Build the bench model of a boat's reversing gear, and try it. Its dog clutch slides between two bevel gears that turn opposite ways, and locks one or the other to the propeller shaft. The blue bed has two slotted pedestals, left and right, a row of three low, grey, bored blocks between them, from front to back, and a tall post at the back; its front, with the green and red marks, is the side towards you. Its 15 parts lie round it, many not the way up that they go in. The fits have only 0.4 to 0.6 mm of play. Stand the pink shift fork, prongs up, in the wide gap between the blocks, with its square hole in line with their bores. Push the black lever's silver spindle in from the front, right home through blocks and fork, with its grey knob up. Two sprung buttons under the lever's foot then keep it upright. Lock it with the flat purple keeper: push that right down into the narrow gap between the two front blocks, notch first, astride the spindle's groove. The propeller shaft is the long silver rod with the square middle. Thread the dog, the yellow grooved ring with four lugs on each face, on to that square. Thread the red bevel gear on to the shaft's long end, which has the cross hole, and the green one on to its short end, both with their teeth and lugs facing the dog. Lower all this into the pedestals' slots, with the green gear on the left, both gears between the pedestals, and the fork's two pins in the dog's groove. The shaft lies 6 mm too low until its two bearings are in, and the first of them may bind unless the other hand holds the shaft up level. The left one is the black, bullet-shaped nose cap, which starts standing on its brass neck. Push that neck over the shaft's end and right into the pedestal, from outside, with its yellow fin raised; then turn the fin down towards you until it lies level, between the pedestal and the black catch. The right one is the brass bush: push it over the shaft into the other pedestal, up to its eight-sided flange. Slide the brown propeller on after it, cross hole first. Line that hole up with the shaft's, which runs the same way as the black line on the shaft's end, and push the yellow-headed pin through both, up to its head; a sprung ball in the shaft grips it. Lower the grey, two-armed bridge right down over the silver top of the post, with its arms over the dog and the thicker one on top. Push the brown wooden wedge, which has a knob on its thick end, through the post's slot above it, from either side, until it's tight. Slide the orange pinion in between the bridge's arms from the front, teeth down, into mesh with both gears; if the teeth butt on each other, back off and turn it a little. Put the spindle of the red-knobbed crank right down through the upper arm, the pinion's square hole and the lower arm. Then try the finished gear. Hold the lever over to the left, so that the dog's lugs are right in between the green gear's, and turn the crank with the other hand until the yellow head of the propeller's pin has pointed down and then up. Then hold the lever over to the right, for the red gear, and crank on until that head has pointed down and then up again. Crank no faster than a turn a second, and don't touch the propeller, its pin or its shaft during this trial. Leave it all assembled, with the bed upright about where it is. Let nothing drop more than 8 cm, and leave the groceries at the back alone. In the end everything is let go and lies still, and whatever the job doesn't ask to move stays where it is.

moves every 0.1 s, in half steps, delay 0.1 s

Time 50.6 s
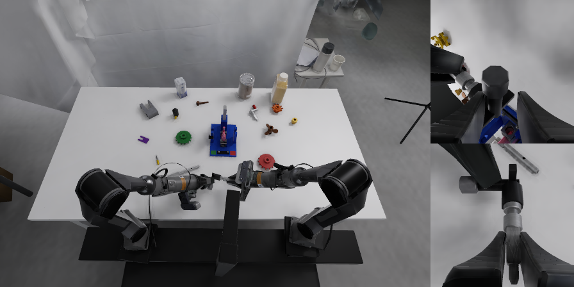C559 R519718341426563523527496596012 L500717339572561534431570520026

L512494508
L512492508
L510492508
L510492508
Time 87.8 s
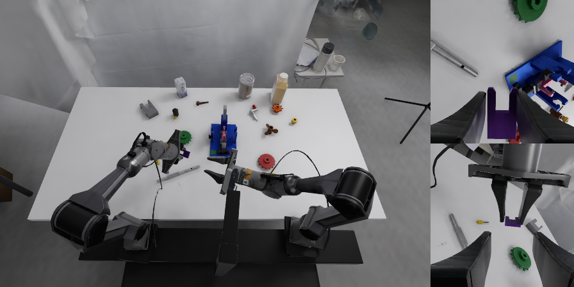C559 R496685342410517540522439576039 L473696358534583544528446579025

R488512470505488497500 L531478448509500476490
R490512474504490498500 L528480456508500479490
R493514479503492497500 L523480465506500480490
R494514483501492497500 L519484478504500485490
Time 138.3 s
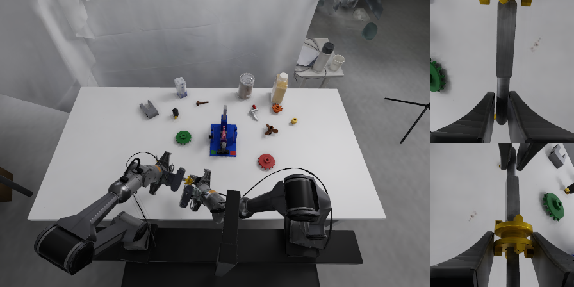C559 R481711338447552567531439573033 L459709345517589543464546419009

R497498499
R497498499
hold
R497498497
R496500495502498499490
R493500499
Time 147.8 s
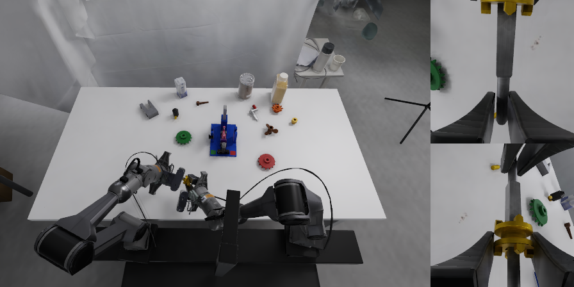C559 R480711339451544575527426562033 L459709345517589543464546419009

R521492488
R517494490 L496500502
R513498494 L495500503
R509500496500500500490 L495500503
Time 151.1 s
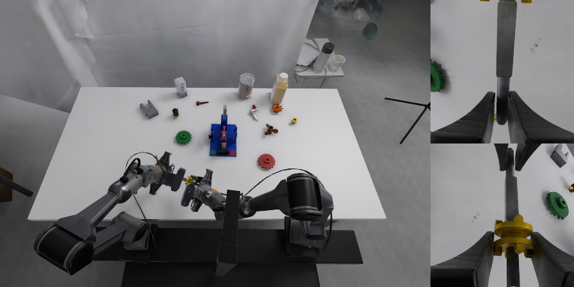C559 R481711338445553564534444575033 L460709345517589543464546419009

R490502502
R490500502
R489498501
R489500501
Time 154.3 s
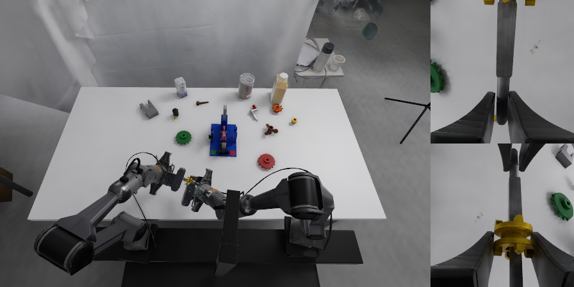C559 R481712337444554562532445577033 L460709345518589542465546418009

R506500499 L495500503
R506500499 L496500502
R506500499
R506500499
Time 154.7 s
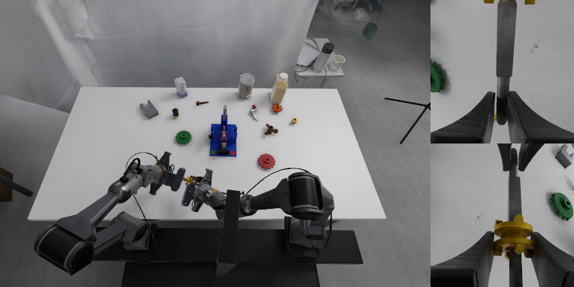C559 R481712337444554562533445577033 L460709345518589543465546419009

R506498499
R505500497
R506500499
R504498500
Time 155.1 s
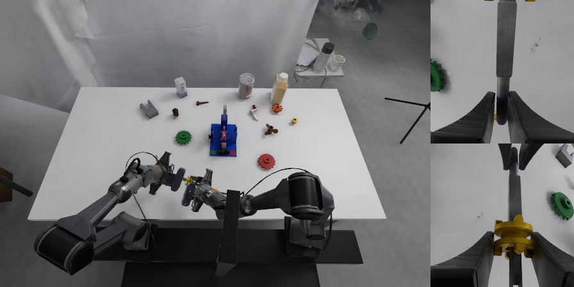C559 R482712337444555562533446577033 L459709345517589543464546419009

R504498500
hold
hold
hold
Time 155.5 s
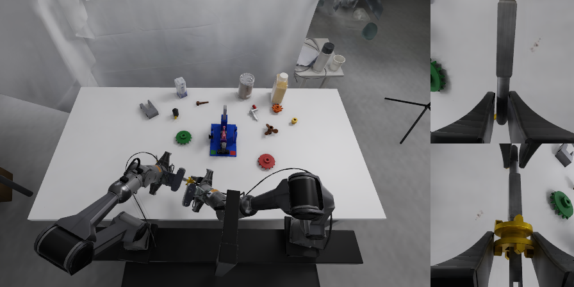C559 R482712337444555562533445577033 L459709345517589543464546419009

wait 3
R500500500504500498490
R498500501509500496490
R498500501513500494490
R498502501513500494490
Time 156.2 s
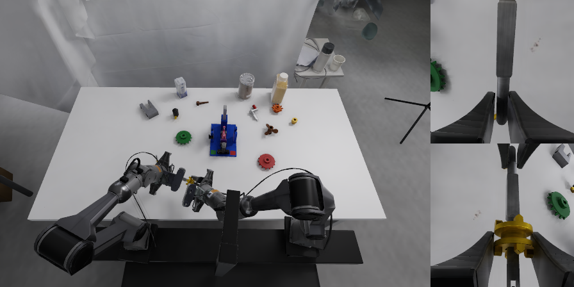C559 R482711337445553564532442575033 L459709345517589543465546419009

R496502502515500493490
R495502503515500493490
R495502503515500495490
R493502503514502496490
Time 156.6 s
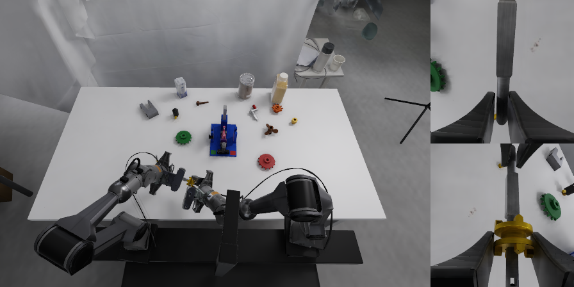C559 R483711338446550568530436571033 L459709345517589543465546419009

R493502503515502495490
R493502503515500493490
R493502503515500493490
R492502502515500493490
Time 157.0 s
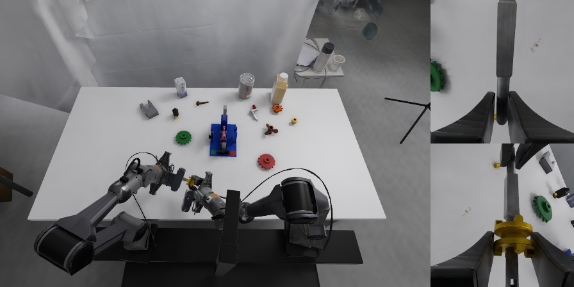C559 R483711338448546572528430565033 L459709345517589543465546419009

R493502503515502495490
R495502503515502495490
R495500503514502496490
R491502504511500495490
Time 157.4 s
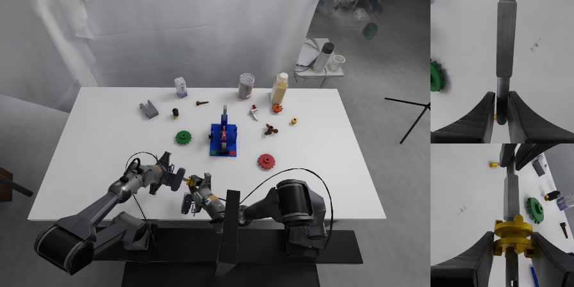C559 R483710338450541576525423558033 L459709345517589543465546419009

R489502505509500496490
R487502506505500497490
R488502508
R489502505
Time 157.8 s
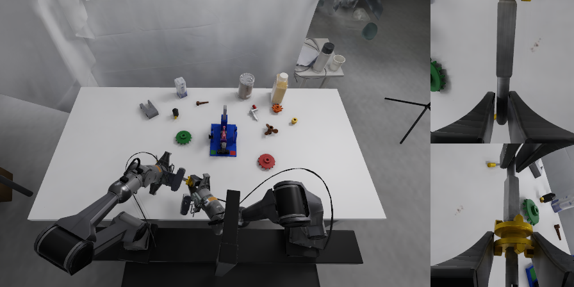C559 R482710338450540577524421556033 L459709345517589543465546419009

R491502504
R493502503
R493502503
R493502503
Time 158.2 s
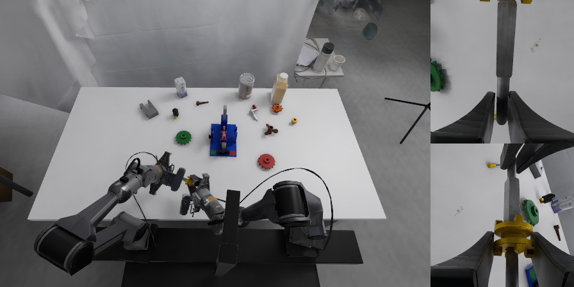C559 R481710339450540577524420556033 L459709345517589543465546419009

R495502503
R496502502
hold
hold
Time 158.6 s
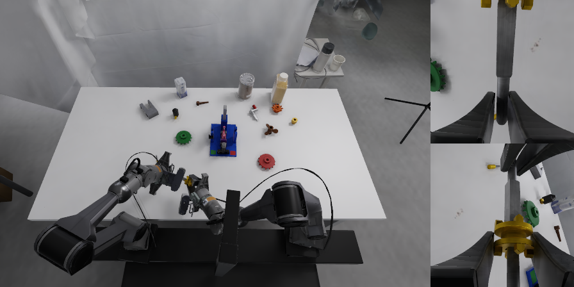C559 R481711339450539577524421556033 L459709345517589543465546419009

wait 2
R496500502
R495500503503502501490
R491500504
R489500505
R492500502
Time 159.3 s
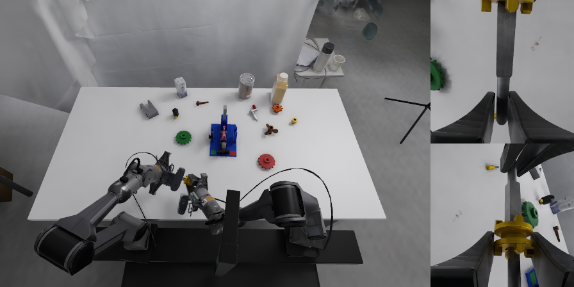C559 R480711339451538578524420555033 L459709345517589543465546419009

R495498503
R496498502 L504500498
R500500500 L504500498
L504500498
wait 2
R499502503
R497506503499502498490
R495504498
R492504493499500498490
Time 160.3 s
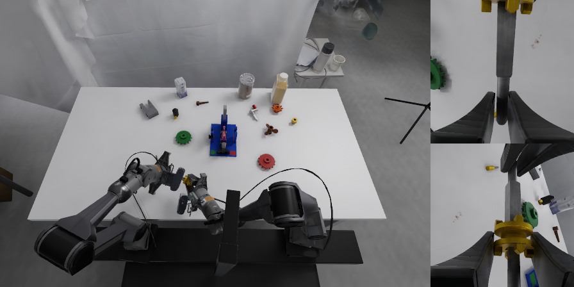C559 R479711340451538578525420554033 L459709345516589543464546419009

R494504492
R492502493
R491502491
R491502491
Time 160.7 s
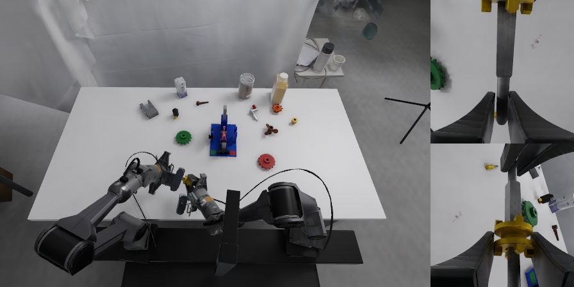C559 R480711339452538579525420554033 L459709345517589543464546419009

R491502491
R490502498
R488504503
R486504504
R485504505500494500490
R488502503
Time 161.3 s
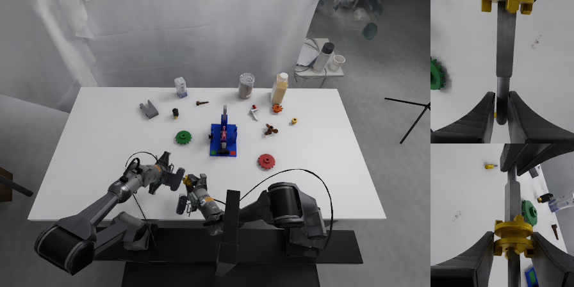C559 R479711340453538579525419554033 L459709345517589543464546419009

R500500500500500500490
L504500498
L504500498
R501500497 L504500498
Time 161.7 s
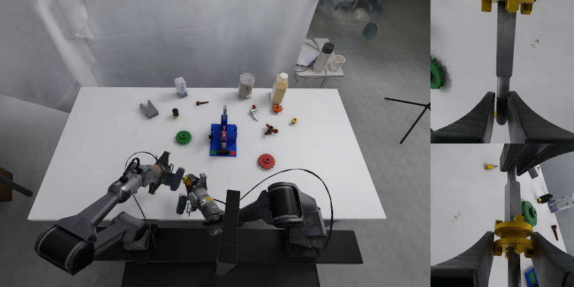C559 R479711340452538579525419553033 L459709346516589543464546419009

R503500497 L504500498
L504500498
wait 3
R508496494
R514494491501498502490
R517494490
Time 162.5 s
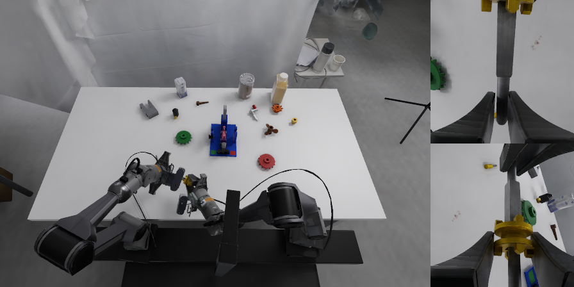C559 R480711339452537580525419553033 L459709345518589543465546419009

R514494491
R514496491 L495500503
R517496490 L493500503
R516494491 L493500503
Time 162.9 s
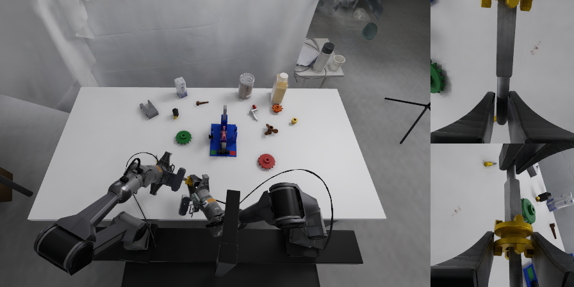C559 R482711339452537580525419553033 L460709345518589542465546418009

R510498493 L493500503
R505502496497500499490 L495500503
R502500495 L496500502
R502500495
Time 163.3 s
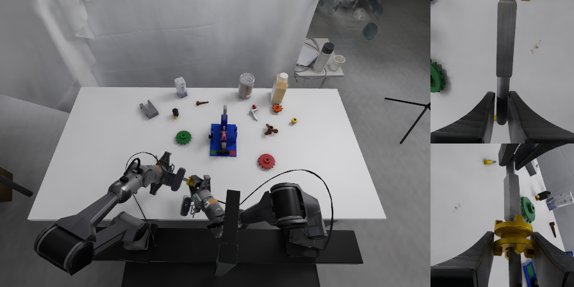C559 R483711338452537580525419553033 L460709345518589543465546419009

R502500495
R502500495
R502500495
R502500495
R502500495
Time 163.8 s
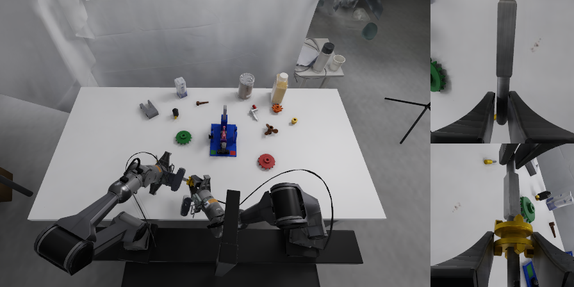C559 R483711338452537580525419553033 L460709345518589543464546419009

R502500495
R501500497
hold
hold
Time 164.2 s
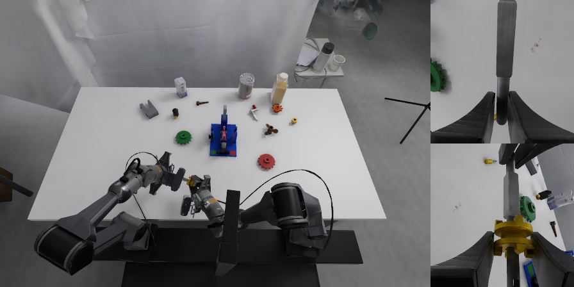C559 R483711338452538579525419553033 L460709345518589543464546419009

hold
R502502499498500501490
R502502499496500502490
R500500500491498504490
R498500501487498506490
R498500501485498507490
R496500502485498507490
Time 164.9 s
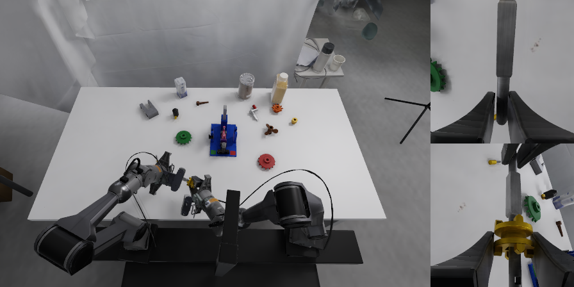C559 R483711337451541577526423558033 L460709345517589543464546419009

R496500502485498507490
R495500503485498507490
R495502503486498509490
R495500503486498509490
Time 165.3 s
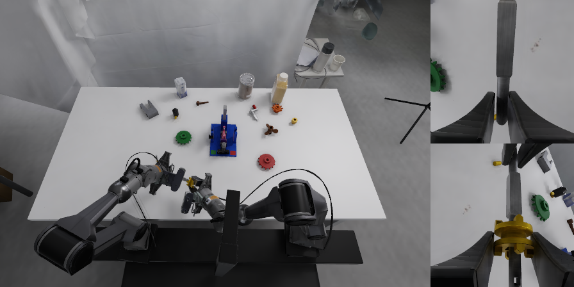C559 R483711337449546573528429565033 L460709345517589543464546419009

R496500502485498507490
R496500502485496507490
R493500503487498506490
R491500504490498507490
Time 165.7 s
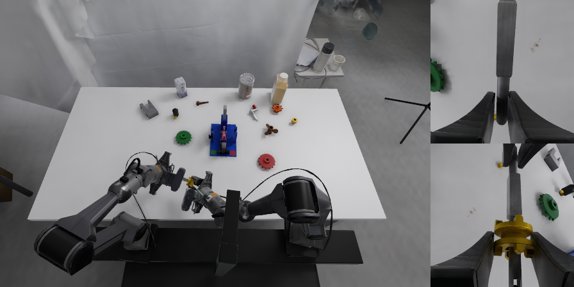C559 R483712337447550569530435570033 L460709345517589543464546419009

R489498505495498504490
R487498506
R489498505
R491496504
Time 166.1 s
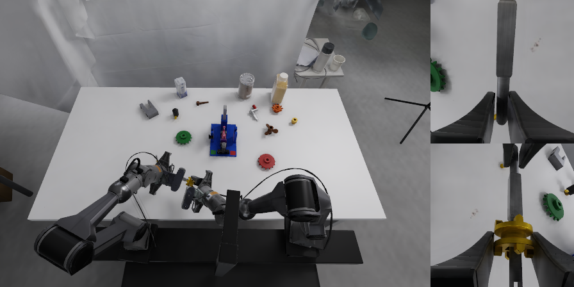C559 R482712338446551567530438572033 L459709345517589543464546419009

R491496504
R491498504
R493498503
R496500502
hold
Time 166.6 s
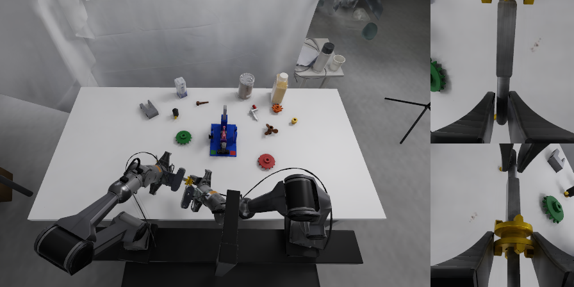C559 R481711338445551567531438572033 L459709345517589543464546419009

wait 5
R498502501
R496502502499502498490
R493502503
R494502505
R494502505
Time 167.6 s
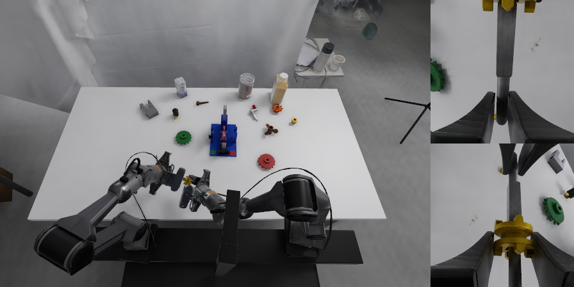C559 R480711338445551567531438572033 L459709345517589543464546419009

R491502504
R493500503
R494500501
hold
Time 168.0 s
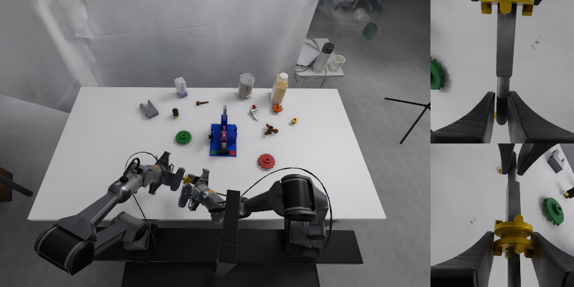C559 R479712339446551567531438572033 L459709345517589543464546419009

hold
R500500500
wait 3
R498502501
R497504503499502498490
R495502498499500498490
R492500493
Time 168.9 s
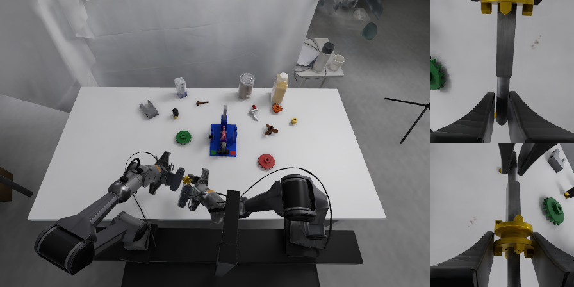C559 R479712339446551567531438572033 L459709345517589543464546419009

R500500500
hold
hold
hold
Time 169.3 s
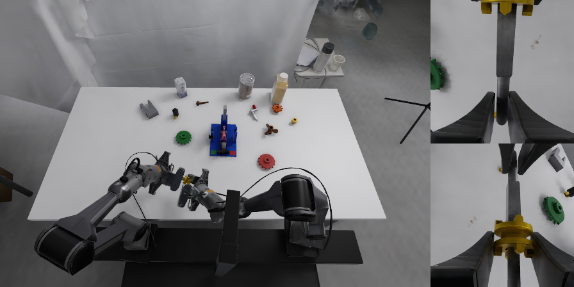C559 R479712339447552567531438572033 L459709345517589543464546419009

R505496496501498502490
R511492491503498503490
R516496491496498506490
R518500492488496508490
R514502491475496514490 L496500502
R509502491467498515490 L493500503
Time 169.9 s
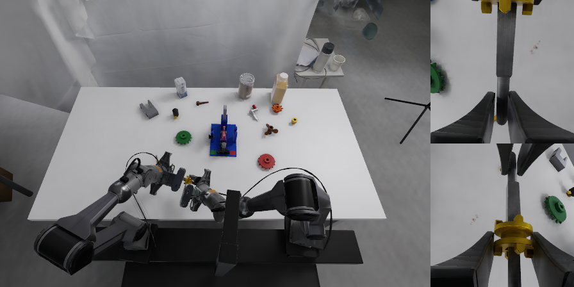C559 R481712338444553563532444576033 L460709345518589542465546419009

R507502492464498517490 L493500503
R506500493461498516490 L495500503
R506500493461498516490 L495500503
R507500490463498515490 L495500503
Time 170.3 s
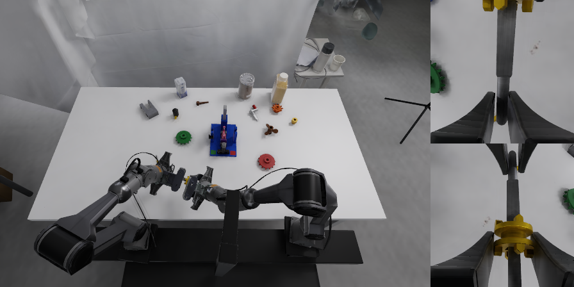C559 R480712337438560550536465586033 L460709345518589542465546418009

R507500490467498515490
R507500490471498513490
R507500492476500509490
R507498492479500507490
